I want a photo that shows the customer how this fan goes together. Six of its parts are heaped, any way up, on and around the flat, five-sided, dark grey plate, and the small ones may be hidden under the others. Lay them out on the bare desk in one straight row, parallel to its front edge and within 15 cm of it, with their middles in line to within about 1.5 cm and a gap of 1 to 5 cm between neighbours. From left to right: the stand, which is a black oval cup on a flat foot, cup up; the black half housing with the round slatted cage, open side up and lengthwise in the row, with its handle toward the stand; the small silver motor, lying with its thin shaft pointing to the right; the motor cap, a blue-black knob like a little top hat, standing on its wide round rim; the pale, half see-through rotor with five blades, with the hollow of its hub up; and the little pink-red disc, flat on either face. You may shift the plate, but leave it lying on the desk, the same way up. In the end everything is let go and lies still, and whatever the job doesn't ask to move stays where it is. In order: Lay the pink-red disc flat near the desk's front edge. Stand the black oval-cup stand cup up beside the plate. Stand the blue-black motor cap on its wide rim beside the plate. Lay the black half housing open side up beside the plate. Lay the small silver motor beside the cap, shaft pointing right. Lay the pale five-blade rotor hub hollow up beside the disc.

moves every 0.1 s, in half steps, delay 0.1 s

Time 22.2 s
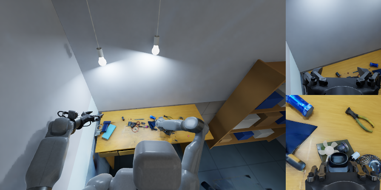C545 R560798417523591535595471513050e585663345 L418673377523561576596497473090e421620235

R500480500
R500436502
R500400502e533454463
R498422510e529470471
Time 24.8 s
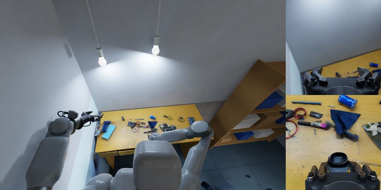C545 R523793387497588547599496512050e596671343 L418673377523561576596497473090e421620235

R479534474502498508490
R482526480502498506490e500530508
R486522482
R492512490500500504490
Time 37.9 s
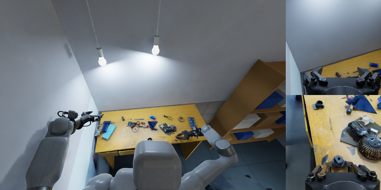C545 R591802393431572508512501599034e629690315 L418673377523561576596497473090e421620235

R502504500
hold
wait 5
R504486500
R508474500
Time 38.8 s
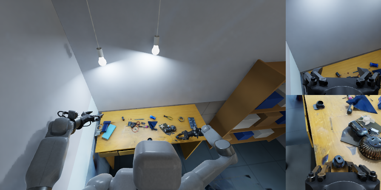C545 R591803393431572508512501599034e629690315 L418673377523561576596497473090e421620235

R516452502
R520440498
R516442514504514506519
R507450530508526512519
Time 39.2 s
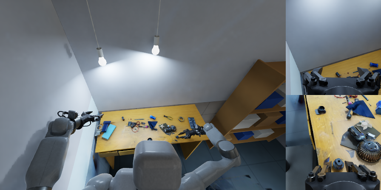C545 R594794393431572509513501599037e631688311 L418673377523561576596497473090e421620235

R497468546508528516533
R487478562508526516523
R489494542504516508514
R487506534502512508519
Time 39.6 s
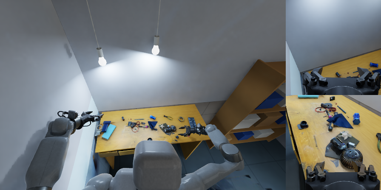C545 R593788404427564526532498595072e633689308 L418673377523561576596497473090e421620235

R483508542504514510516
R483514540502512508512
R487510528502510506500
R490512522502508506500
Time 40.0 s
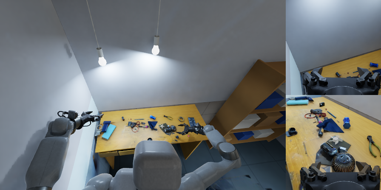C545 R590789412426559534541498591088e632691310 L418673377523561576596497473090e421620235

R488514514502508508500
R490516512502508506500
R494514508500506504500
R492510508500504504500
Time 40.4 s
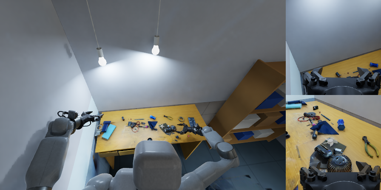C545 R588791414426555538545499589088e631693312 L418673377523561576596497473090e421620235

R492510510502506504500
R494510510502506504500
R492510504500504504500
R496506502
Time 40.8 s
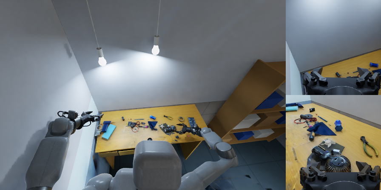C545 R587793416426553541548500588088e631694313 L418673377523561576596497473090e421620235

hold
hold
hold
R488520510
R478540518500502502500
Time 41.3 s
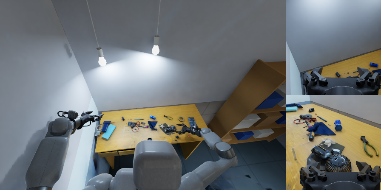C545 R587794417426552542549499587088e630696314 L418673377523561576596497473090e421620235

R476544509
R484538504
R492524504
R494516502
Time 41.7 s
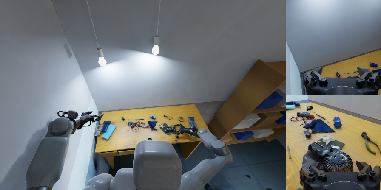C545 R583801419426552542550500587088e627699318 L418673377523561576596497473090e421620235

R498506502500500500492
R500502502500500500492
R500500500500500500484
R500500500500500500484
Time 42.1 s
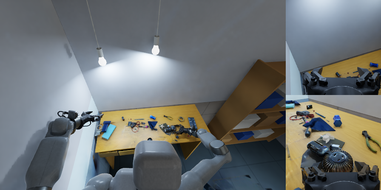C545 R583802419426552542550500587078e627700319 L418673377523561576596497473090e421620235

R500500500500500500484
R500500498500500500486
R500500498500500500492
R500500500500500500492
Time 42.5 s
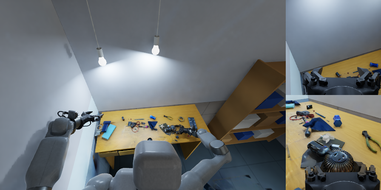C545 R583802419426552542550501587072e627700319 L418673377523561576596497473090e421620235

R502490498500500500492
R504480496
R506458498
R504442498
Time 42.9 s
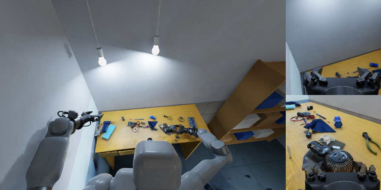C545 R583800418426552542549501587072e628698317 L418673377523561576596497473090e421620235

R502430502
R502430502
R502456502
R502482502
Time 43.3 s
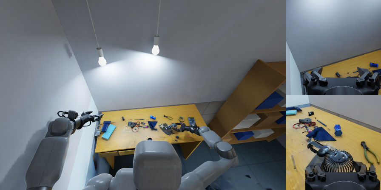C545 R583788418426552542550501587072e631692312 L418673377523561576596497473090e421620235

hold
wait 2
R488474492512504494504
R476446485524508491500
R457436473528510495500
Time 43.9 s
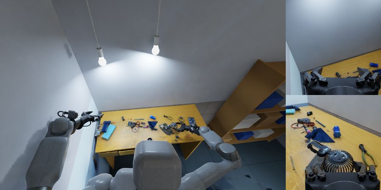C545 R581783418429552548552491585072e634690305 L418673377523561576596497473090e421620235

R447448467526510497500
R447464463520508498500
R447472465518508496500
R441480463518508494500
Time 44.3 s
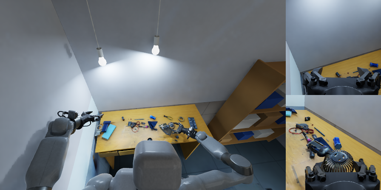C545 R573777413435547560556476579072e639690291 L418673377523561576596497473090e421620235

R437482461516506496500
R463490475539484469500
R488496490561462439500
R500498500568458429500
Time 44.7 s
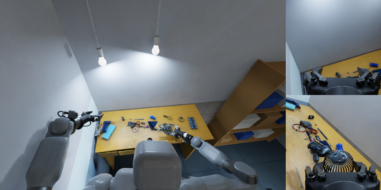C545 R564774408439543566543448574072e640693283 L418673377523561576596497473090e421620235

R502498502568458427500
R498498500566456427500
R500498502566456429500
R502498504568456429500
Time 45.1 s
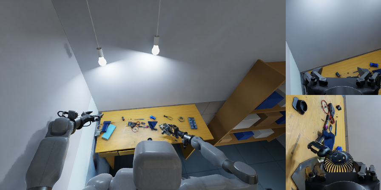C545 R564772408440542568475409533072e640692283 L418673377523561576596497473090e421620235

R502498502568456427500
R500498502568458427500
R500496504568458429500
R496498500566454429500e498484512
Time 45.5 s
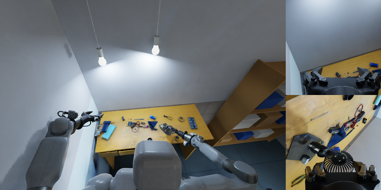C545 R564771408440540570432430481072e640692284 L418673377523561576596497473090e421620235

R498498500568454427500e498482514
R476498487547480455500
R451500471524504483500
R435504457514506494500
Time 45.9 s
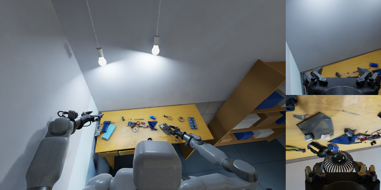C545 R559771406443536574418479447072e640690286 L418673377523561576596497473090e421620235

R435514457514506494500
R437528457516508490500
R441532455510506490500
R449550461512506488500
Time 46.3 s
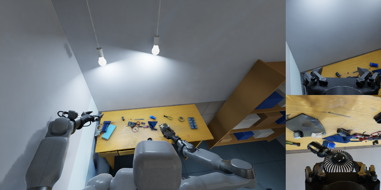C545 R550772401450529581414489451072e639691290 L418673377523561576596497473090e421620235

R459562471520510484500
R463572469508502490500
R469558475496496498500e491540526
R494530496e506536486
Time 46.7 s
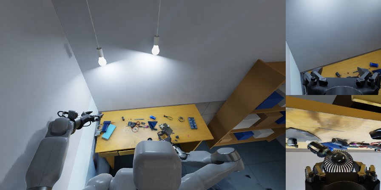C545 R543781396456524587411501455072e634693306 L418673377523561576596497473090e421620235

R504518498
R510522486
R515530472
R515528476e513524468
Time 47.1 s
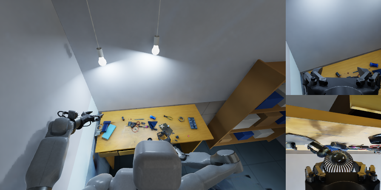C545 R543784395456523587411501455072e635697304 L418673377523561576596497473090e421620235

R514534478e513526466
R518530482
R516532480
R510522488
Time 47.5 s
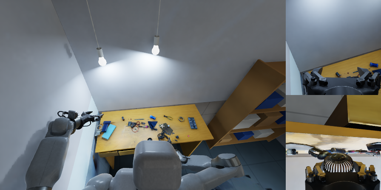C545 R546789391456524587411500455071e636701300 L418673377523561576596497473090e421620235

R508520490e504516482
R506520490e506518480
R510520490498500500504
R508520490
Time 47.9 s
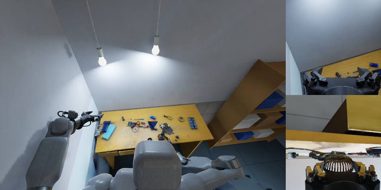C545 R546791390456524586411500455070e637703298 L418673377523561576596497473090e421620235

R508518492
R506518492
R504516494498500500514e502514488
R504512496498500500514e502512486
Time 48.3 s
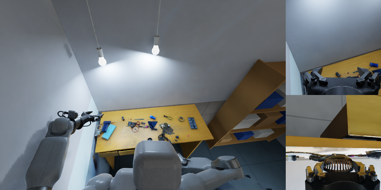C545 R547794388456525586411500454072e637704298 L418673377523561576596497473090e421620235

R506506498500502500511
R502504500
R500502500
hold
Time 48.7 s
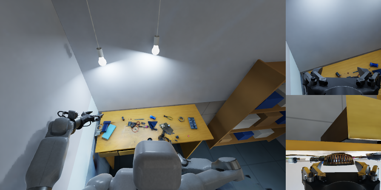C545 R548794388456525587411500455083e637705296 L418673377523561576596497473090e421620235

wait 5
R504486494
R506474488
R512456480
R517446474
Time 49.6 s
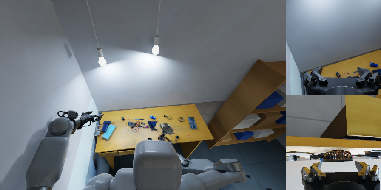C545 R548790386456525586411500454083e638703291 L418673377523561576596497473090e421620235

R516460484484506502495
R514478496470512503495
R506470510470514505491
R502472512470514505494
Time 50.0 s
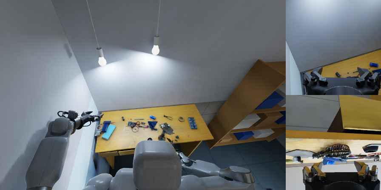C545 R551788383461541583408491461077e641699280 L418673377523561576596497473090e421620235

R500474516470516503491
R500476520470516501493
R496478522470514499491
R493480524470514499494
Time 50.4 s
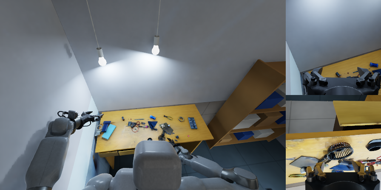C545 R552787385470559575405483475068e641698279 L418673377523561576596497473090e421620235

R489482526472514499491
R491484528472516497493
R493488528470516495490
R491488530472516495493
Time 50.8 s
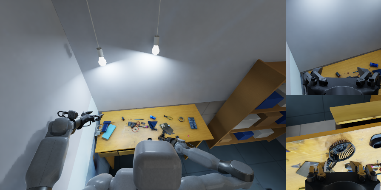C545 R553787388480576562402480493058e639696289 L418673377523561576596497473090e421620235

R491490532472518493490
R491494528472518493493
R491496528474518493500
R493498526474518491500
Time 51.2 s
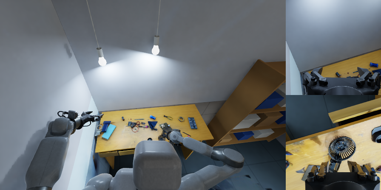C545 R554788392491589545402484512048e634693306 L418673377523561576596497473090e421620235

R494496520486510494500
R492496520488510496500
R500506510480518494500
R498500518486514494500
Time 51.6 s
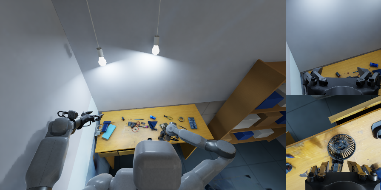C545 R554790395501595530404493527047e626691319 L418673377523561576596497473090e421620235

R494502514486516494500
R498506508480522494500
R494504510486514494500
R496502508494504498500e477480524
